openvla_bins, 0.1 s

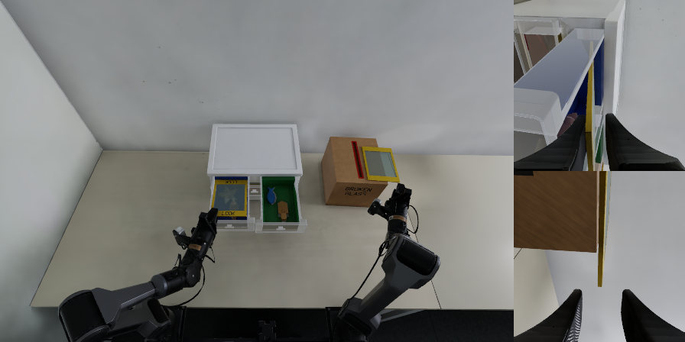R 523 68 1006, 34 -72 60, 2 -63 -78, 28. L -142 140 897, 24 -67 70, 0 -72 -69, 13. Camera 1055, 2 -57 -82

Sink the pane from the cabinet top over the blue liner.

128 128 128 128 128 128 70 129 133 123 128 128 128 33
